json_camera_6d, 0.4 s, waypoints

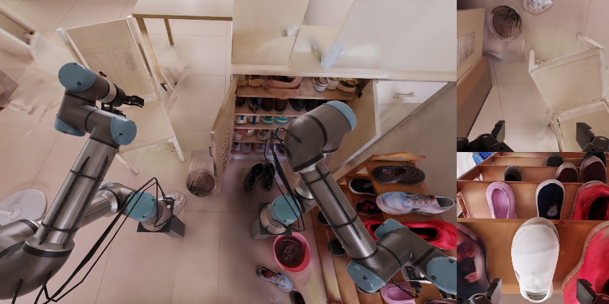R 701 405 675, 61 38 70, -1 -88 48, 88. L -412 -201 836, -1 0 100, -100 -5 -1, 88. Camera 860, 2 -48 -87
{"right": {"position": [0.701, 0.405, 0.675], "rotation": [-0.796, 0.299, 0.526, -0.012, -0.877, 0.480], "gripper": 0.088}, "left": {"position": [-0.412, -0.201, 0.836], "rotation": [-0.055, 0.999, -0.003, -0.998, -0.055, -0.009], "gripper": 0.088}}

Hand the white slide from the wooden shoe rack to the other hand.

{"right": {"position": [0.762, 0.438, 0.734], "rotation": [-0.829, 0.293, 0.477, -0.031, -0.874, 0.484], "gripper": 0.088}, "left": {"position": [-0.412, -0.201, 0.836], "rotation": [-0.055, 0.999, -0.003, -0.998, -0.055, -0.009], "gripper": 0.088}}
